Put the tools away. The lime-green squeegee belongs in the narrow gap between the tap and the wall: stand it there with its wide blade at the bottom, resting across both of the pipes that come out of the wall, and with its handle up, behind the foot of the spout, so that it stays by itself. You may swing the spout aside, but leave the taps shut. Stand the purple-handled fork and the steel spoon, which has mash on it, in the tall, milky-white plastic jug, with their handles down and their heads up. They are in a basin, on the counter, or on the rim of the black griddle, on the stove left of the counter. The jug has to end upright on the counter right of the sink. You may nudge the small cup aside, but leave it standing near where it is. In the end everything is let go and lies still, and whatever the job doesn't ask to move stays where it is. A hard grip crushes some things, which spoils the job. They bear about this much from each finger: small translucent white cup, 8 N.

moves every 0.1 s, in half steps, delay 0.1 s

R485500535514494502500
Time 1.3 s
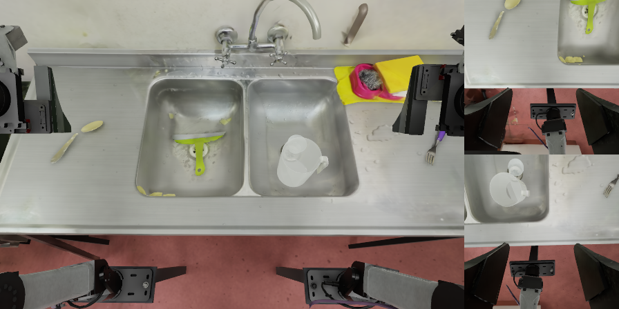C567 R582601306502585553600500496087 L412605308500588547600499501087

R470502570530488503500
R436494614553476507490
R409474644576468511490
R381442651596462516486
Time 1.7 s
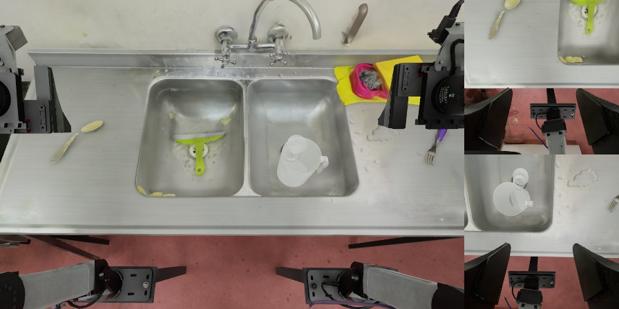C567 R578607315498581559600501503081 L412605308500588547600499501087

R365418648607458521492
R354398624609456525489
R353382602608454529494
R374384594592462526494
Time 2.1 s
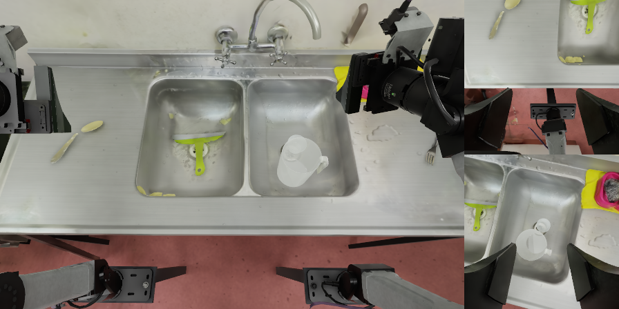C567 R558609333477553582597504525067 L412605308500588547600499501087

R396390589576470523500
R423406595556482515500
R441442603538490512500
R457464587522494509500
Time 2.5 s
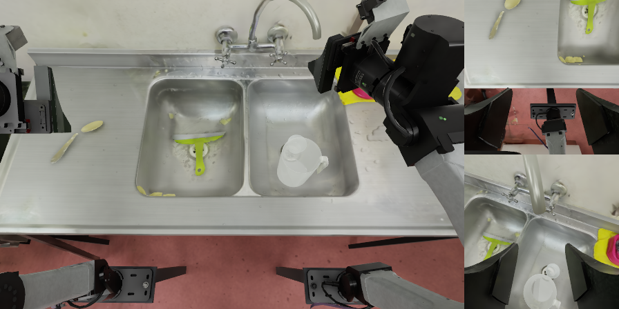C567 R544601346462525589592502539063 L412605308500588547600499501087

R467454570520496507500
R480436541523498507500
R484430524522498506500
R488440513519498506500
